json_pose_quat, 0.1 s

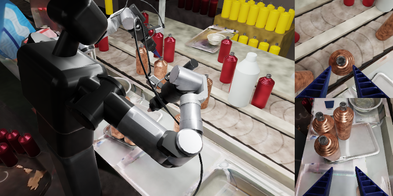R 290 -152 179, -4 65 -76, 100 6 0, 47. L 608 113 227, 56 -31 -77, -49 -87 0, 47. Camera -305 -714 873, 56 56 -62, 71 -70 1
{"right": {"position": [0.290, -0.152, 0.179], "rotation": [0.251, -0.643, -0.684, -0.237], "gripper": 0.047}, "left": {"position": [0.608, 0.113, 0.227], "rotation": [0.085, 0.910, -0.237, 0.330], "gripper": 0.047}}

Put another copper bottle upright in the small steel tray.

{"right": {"rotation": [0.251, -0.642, -0.685, -0.238], "gripper": 0.048}, "left": {"position": [0.614, 0.114, 0.228], "rotation": [0.085, 0.909, -0.238, 0.331], "gripper": 0.048}}
